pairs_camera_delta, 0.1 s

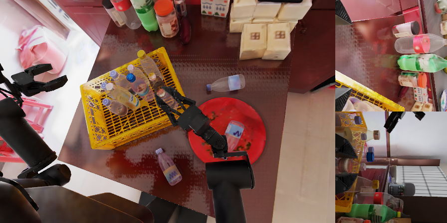R -22 -63 560, -69 -64 34, 68 -73 1, 28. L -439 -171 676, 59 -52 62, 80 52 -32, 103. Camera 731, -22 -25 -94

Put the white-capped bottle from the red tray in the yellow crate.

R: position x=+9 y=+4 z=+17 rotation rx=-0.6 ry=-0.5 rz=+1.1 grip=-28
